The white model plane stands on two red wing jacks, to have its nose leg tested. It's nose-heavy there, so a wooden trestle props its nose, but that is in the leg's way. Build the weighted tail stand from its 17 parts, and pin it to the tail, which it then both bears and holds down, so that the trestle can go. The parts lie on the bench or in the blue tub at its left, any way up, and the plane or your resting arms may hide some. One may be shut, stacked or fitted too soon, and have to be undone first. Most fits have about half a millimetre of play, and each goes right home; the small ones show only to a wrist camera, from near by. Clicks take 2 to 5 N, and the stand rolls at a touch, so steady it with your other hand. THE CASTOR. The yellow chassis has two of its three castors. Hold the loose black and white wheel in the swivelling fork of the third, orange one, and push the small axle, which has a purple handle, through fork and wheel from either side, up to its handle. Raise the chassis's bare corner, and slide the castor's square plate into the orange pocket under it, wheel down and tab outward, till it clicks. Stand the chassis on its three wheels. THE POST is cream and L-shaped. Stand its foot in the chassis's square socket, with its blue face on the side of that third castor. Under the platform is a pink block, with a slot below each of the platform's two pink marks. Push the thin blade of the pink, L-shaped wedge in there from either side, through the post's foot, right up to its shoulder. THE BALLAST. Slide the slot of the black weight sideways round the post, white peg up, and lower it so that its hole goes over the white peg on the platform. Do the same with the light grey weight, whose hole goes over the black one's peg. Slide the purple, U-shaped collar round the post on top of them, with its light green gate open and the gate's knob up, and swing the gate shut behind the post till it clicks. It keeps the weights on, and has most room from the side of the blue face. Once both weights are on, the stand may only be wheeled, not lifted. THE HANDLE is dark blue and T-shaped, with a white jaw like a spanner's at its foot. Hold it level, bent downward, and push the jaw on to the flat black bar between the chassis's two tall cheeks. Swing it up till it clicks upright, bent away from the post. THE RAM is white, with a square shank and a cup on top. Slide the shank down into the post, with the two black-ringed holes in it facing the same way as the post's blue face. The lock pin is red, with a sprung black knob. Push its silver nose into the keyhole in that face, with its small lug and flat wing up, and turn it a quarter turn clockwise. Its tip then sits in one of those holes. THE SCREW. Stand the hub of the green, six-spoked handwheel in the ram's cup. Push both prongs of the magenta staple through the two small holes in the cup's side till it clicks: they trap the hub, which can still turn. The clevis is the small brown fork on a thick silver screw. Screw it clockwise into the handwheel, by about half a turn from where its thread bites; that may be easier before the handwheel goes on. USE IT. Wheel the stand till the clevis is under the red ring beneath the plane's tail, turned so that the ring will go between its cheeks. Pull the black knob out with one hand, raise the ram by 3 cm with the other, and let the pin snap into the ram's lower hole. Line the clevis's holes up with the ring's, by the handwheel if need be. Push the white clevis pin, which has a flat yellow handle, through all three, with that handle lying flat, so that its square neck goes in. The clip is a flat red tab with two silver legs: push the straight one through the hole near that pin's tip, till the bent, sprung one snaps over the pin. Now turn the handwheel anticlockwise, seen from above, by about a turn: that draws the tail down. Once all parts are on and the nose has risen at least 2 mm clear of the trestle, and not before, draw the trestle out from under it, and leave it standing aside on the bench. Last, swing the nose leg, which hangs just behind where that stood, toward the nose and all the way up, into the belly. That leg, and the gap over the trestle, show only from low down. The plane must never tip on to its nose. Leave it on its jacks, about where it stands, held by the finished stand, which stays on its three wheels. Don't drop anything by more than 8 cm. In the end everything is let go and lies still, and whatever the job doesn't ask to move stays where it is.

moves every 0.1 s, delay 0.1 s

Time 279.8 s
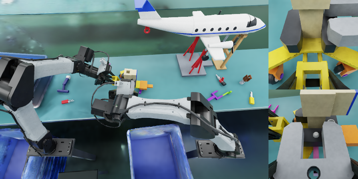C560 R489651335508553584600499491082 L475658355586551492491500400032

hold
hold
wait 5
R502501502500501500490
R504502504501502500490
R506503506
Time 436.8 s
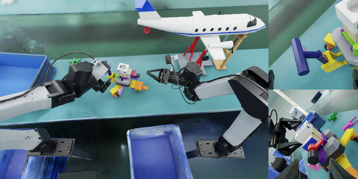C560 R516637353404501528519576562038 L460637353529554579573541445097

L478511510487513516500
L478512511486514516500
L480512519485515514500
L483508528487516512500
L489503529490515508500
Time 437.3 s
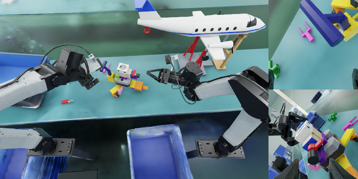C560 R516637353404501528519576562038 L446642359521575562556543429097

L491505530491515506500
L492508532491514504500
L489511536490514503500
L494511525492512502500
L492513523492511499500
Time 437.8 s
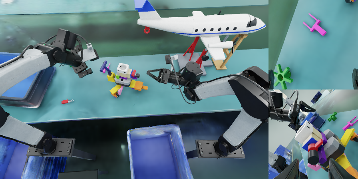C560 R516637353404501528519576562038 L438644372521585549543537418097

L488515523489510498500
L481519529487510497500
L488517521490508497500
L487516518492509495500
L482515517491509494500
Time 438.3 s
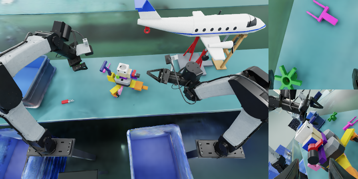C560 R516637353404501528519576562038 L430649382524590536536526410097

L475518521489509493500
L482517515491507494500
L482516514493507492500
L478512513494507490500
L472513516493507488500
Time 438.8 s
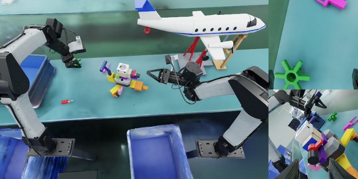C560 R516637353404501528519576562038 L419653388531592523532513406097

L478514512494506490500
L479515512497505490500
L479513511498504490500
L478513512498503490500
L477514511497501490500
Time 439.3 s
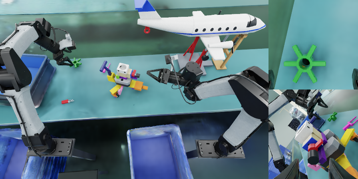C560 R516637353404501528519576562038 L406656393539590518530506405097

L486513507498501492500
L500516506499502493500
L508517505499503494500
L510520504498502494500
L508519504498502495500
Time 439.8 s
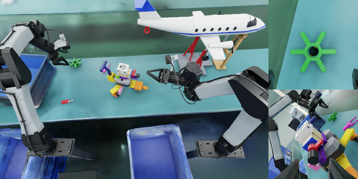C560 R516637353404501528519576562038 L400659396544588518530504405097

L509518502497501495500
L510518500497501496500
L511520501497501496500
L513522498495501496500
L514525496494501495500
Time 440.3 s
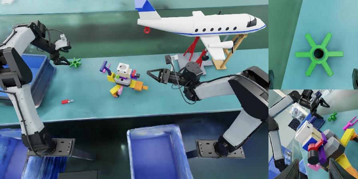C560 R516637353404501528519576562038 L400661398544588520530507405097

L512525495494500495500
L511523494493500495500
L510520494493500496500
L509518494494500496500
L509517495494500496500
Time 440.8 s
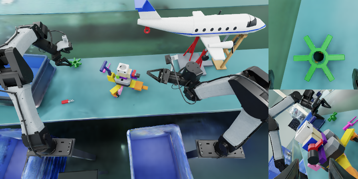C560 R516637353404501528519576562038 L402663398544588519529506404097

L509517494494500496500
L508515495495500496500
L506510496496500497500
L503503498
hold
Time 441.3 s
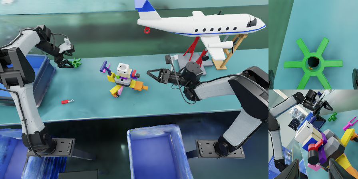C560 R516637353404501528519576562038 L404667397547587515529501404097

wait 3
L501502501
L502505501
L504508500
L505511500
L505511501
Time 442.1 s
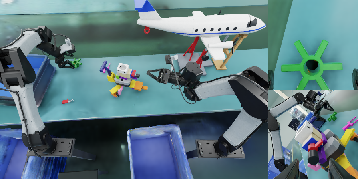C560 R516637353404501528519576562038 L405668397548587515529500404097

L504511501
L502508501
L502509500
L503510501
L503509501
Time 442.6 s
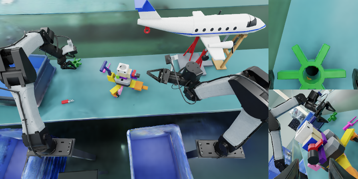C560 R516637353404501529519576562038 L406671397548587515529501404097

L502508500
L501507501
L500506500
L500505500
L500504500
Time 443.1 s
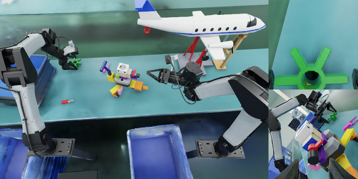C560 R516637353404501529519576562038 L407672397548587515529500404097

L500503501
L500503501
L500503500500499501485
L499502500500499501485
L499501499500499501493
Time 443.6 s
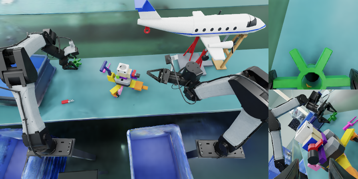C560 R516637353404501529519576562038 L408673398548586515529500404087

hold
L499499500
L499497501
L498497501500500501487
L499497501501500501487
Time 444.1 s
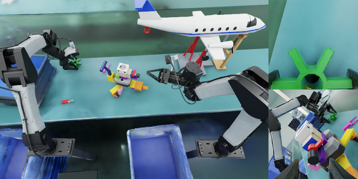C560 R516637353404501529519576562038 L408674397548587514530499405083

L499496501501500501489
L499497501501500501489
L499497501501500501489
L499497501
L499497501
L499497501
L499497501
L499497501
L499497501
L499497501
L499497501
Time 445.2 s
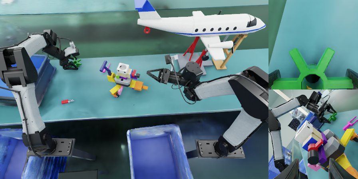C560 R516637353404501529519576562038 L408674397547587514530500405081

L499497501
L499497501
L499497501
L499497501
L499497501
L501483499499500499490
L503469497
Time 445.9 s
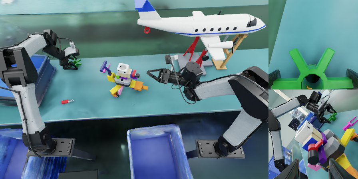C560 R516637353404501529519576562038 L407674397547587514530499405081

L517456500500499501490
L530449501501497503490
L546447497501496505490
L554448493500495506490
L553450487500494506490
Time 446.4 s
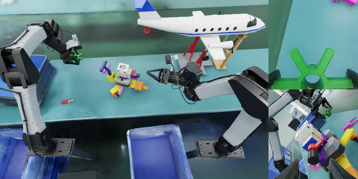C560 R516637353404501529519576562038 L417658395542590512530499405081

L550453484500493506490
L546453479500492506490
L544453477502491505490
L543452473503490504490
L541452470503490504490
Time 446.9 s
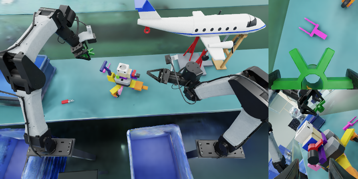C560 R516637353404501529519576562038 L439639386533593514534502406081

L540453468504490502490
L540456467505489501490
L534464469504489499490
L529470472503490498490
L525476475502491498490
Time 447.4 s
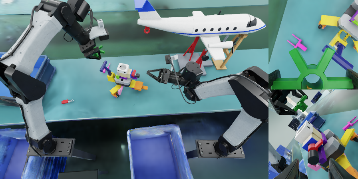C560 R516637353404501529519576562038 L457622371529593522540509409081

L517484483501492499490
L523488486501494496490
L529489488502494494490
L538489486503495491490
L530492488502496493490
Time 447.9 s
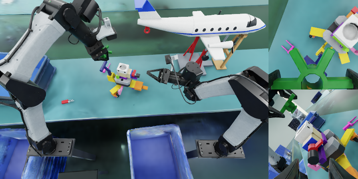C560 R516637353404501529519576562038 L468615364531591527546510412081

L529503489499497493490
L529512492498498493490
L531518491496499494490
L527517490495500495490
L522513492496500496490
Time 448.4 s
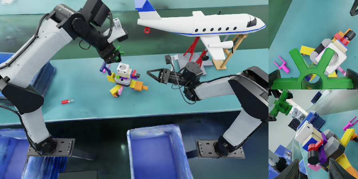C560 R516637353404501529519576562038 L481615361540586531549509413081

L516515492495500497490
L512517491495500498490
L509517491495501498490
L508513491495501498490
L508510491496502498490
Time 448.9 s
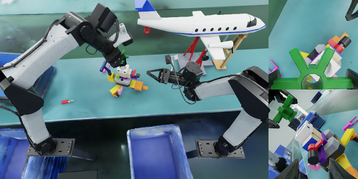C560 R516637353404501529519576562038 L485620360541586530550506413081

L509510491496502498490
L509511490496502498490
L508510491496502498490
L506508492497502498490
L505505494497502498490
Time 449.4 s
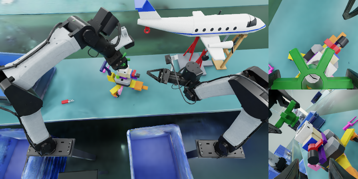C560 R516637353404501529519576562038 L487622358542586528550504413081

L505504494497502499490
L505503494497502499490
L505503495498501499490
L505503495498502499490
L504503495
L502503497
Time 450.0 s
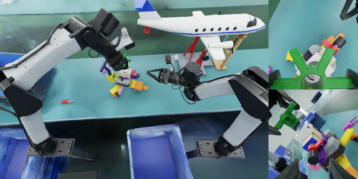C560 R516637353404501529519576562038 L487623357543586527549503413081

L501503498
L501504499
L500503500
L500502500
hold
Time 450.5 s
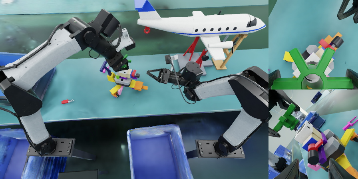C560 R516637353404501529519576562038 L488623356544586525548502412081

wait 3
L500503502
L499506503499500500490
L499506503
L499505503
L499506504
L499507503
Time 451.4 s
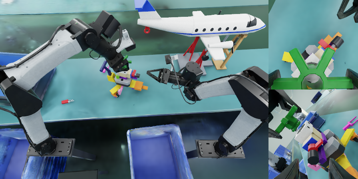C560 R516637353404501529519576562038 L488625356544586525548501412081

L499506502
L499503502
L498501502
L498500503
L498500503
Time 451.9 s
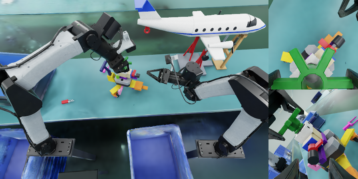C560 R516637353404501529519576562038 L488626357544587524548501412081

L499500503
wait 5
L499500502
L499501502
hold
L500502500
L500503499
L500504499
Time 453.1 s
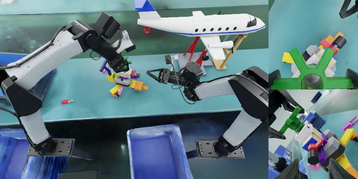C560 R516637353404501529519576562038 L488626357544586525548501412081

L500505498
L501505497499501500490
L500505497
L500506496
L499506496
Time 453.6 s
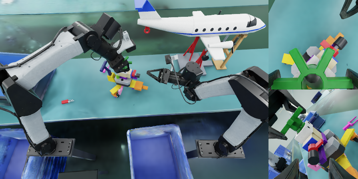C560 R516637353404501529519576562038 L489627358545586525547501412081

L499505496
L498506496
L498505496
L498505496
L498505496
L499505496
L499505497
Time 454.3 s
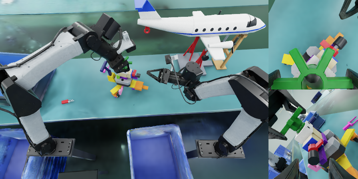C560 R516637353404501529519576562038 L489627357545586525547501412081

L499505497
L499505498
L499505498
hold
L501498501
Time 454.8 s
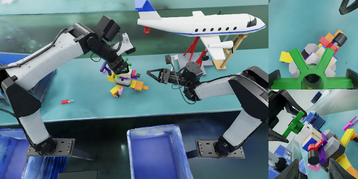C560 R516637353404501529519576562038 L488629357544587523547500412081

L501498501
L501498501
L501498502
L501498502
L501498502
L501498501
L501498501
L501498502
L501500501
L501503501500498500490
L500506501
L500508501
L499511500
L498513499
L497510499
L498506499500498501490
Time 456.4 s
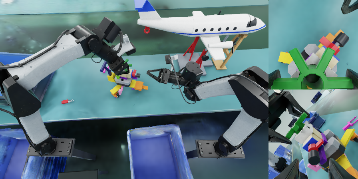C560 R516637353404501529519576562038 L488631357544587523548499412081

L497504499
L497504499
L497504499
L497504499
L497504499
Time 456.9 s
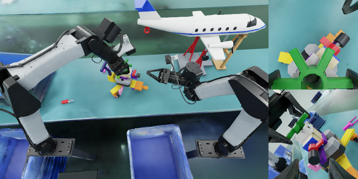C560 R516637353404501529519576562038 L488631357544586524548499412081

L498504498
L498504498
L499504498
L499504499
L499504499
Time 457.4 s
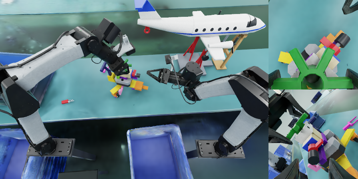C560 R516637353404501529519576562038 L488631357544586524549500413081

L499503499
L499503499
L499503499
L499503499
L499503499
L499503499
L500503499
L500503500
L500503500
L500502500
L500502500
L500502500
hold
L500502500
L500502500
R500507498507498495540 L500500500
R500514497514497491540 L500499500
R501519495520496487523 L501498501500500500514
R501521494524495485506
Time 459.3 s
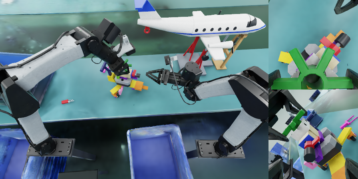C560 R516640353404505528523571566079 L488631357544586524549500413083

R501522492525494484500 L502498501501500499513
R500521491526493485500 L505491503503500497500
R500519490526493485500 L506487504503500496500
R500519490525493486500 L506485505503500496500
R501519490525493486500 L497474501503500496500
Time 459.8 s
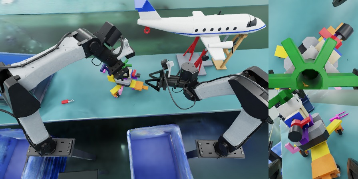C560 R517649351405517525531547583083 L487635355540589522549499413097

R501519491525493486500 L488463497502500497500
R501520491525494485500 L483458494502500498500
R500519492525494485500 L484450495504500495500
R499520492523495486500 L483452504510498492500
R498519492521495487500 L482457510514496489500
